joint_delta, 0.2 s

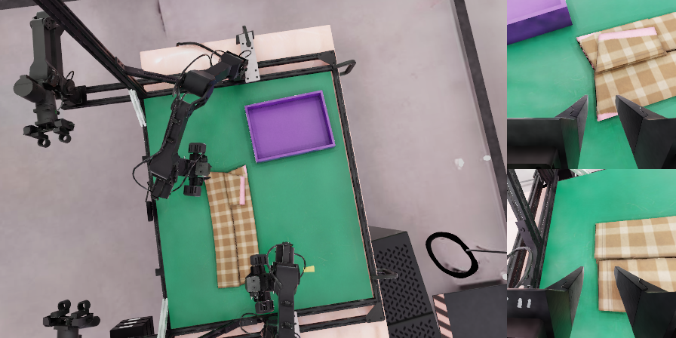R joints -14 86 39 -63 -37 -105, -63 -299 61, -65 -13 -75, 3 98 -19, 36. L joints -34 131 101 -74 -29 -112, -149 99 63, 52 -10 -85, -25 -97 -3, 33. Camera 5 -56 1214, 0 12 -99, 99 -15 -1

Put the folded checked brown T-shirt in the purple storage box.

R495507499492497482501 L500500498503499500499
